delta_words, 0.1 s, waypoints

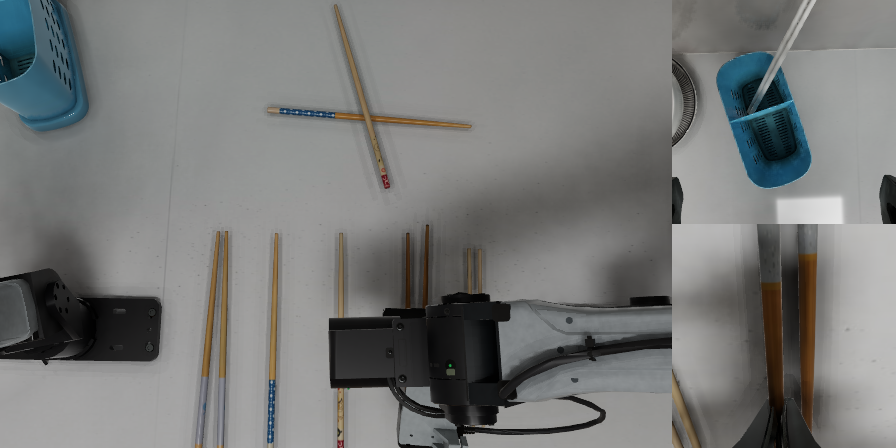R 91 682 -7, 1 100 3, -100 1 5, 6. L -341 417 286, 3 89 45, 100 -1 -4, 98. Camera 712, -1 98 18, 100 1 0

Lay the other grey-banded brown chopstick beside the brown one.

R down 10 near 7 tipnear 1 ccw 2 close 4 L right 0
